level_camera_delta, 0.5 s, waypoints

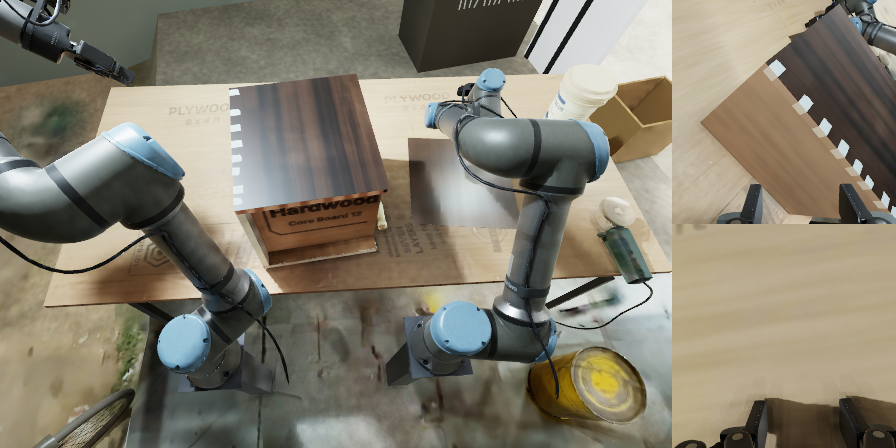R 456 1003 937, 1 97 26, 100 0 -5, 49. L -458 533 658, 73 68 5, 60 -59 -54, 53. Camera 1014, 0 88 48, 100 0 0

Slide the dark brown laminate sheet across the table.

R499500491499500500500 L500500500500500500500
